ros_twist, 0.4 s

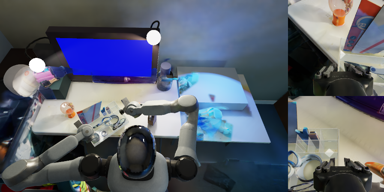R 509 168 72, 44 39 -81, 64 -76 -2, 27. L 317 423 74, 39 34 -86, 71 -70 5, 27. Camera -188 -30 1277, 57 1 -82, 3 -100 0

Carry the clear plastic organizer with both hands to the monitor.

right_twist: {linear: {x: 0.008, y: 0.007, z: -0.051}, angular: {x: 0.00, y: 0.00, z: 0.00}}
right_gripper: {position: 0.000}
left_twist: {linear: {x: 0.009, y: 0.008, z: -0.054}, angular: {x: 0.00, y: 0.00, z: 0.02}}
left_gripper: {position: 0.000}
